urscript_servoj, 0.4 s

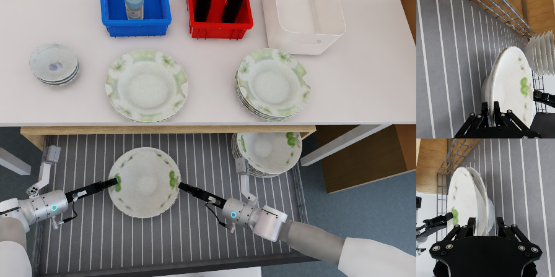R joints 12 18 -71 -68 93 -3 4, 295 103 -131, 45 74 -50, -2 -55 -84, 28. L joints -16 35 45 -22 -68 21 -69, 316 305 -149, 40 -78 -49, -3 -54 84, 8. Camera 150 195 728, 32 -18 -93, -5 -98 17
servoj([0.2045, 0.3087, -1.2341, -1.1792, 1.6267, -0.0454, 0.0657]) # right
rq_move(155) # right
servoj([-0.2765, 0.6149, 0.7873, -0.3921, -1.1809, 0.3620, -1.1983]) # left
rq_move(228) # left

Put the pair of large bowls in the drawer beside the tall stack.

servoj([0.2032, 0.4352, -1.2043, -1.3931, 1.6591, -0.0121, -0.0400]) # right
rq_move(154) # right
servoj([-0.1589, 0.6488, 0.7063, -0.6156, -1.2780, 0.3879, -1.0068]) # left
rq_move(255) # left
